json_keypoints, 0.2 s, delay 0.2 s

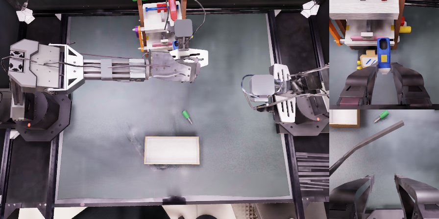R -15 -236 194, 0 37 -93, 100 -1 0, 30. L 166 -23 132, 58 6 -82, 8 -100 -1, 19. Camera -160 30 802, 21 0 -98, -2 -100 0
{"right": {"points": [-14.8, -280.4, 305.1, -39.8, -235.8, 193.7, 10.7, -236.2, 193.6]}, "left": {"points": [96.5, -29.3, 229.5, 167.2, -42.2, 131.4, 163.9, -3.0, 131.7]}}

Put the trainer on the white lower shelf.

{"right": {"points": [-17.2, -277.9, 299.8, -41.9, -236.6, 187.2, 7.4, -236.6, 187.2]}, "left": {"points": [119.6, -29.1, 217.1, 190.4, -33.4, 119.8, 188.9, -13.4, 119.9]}}
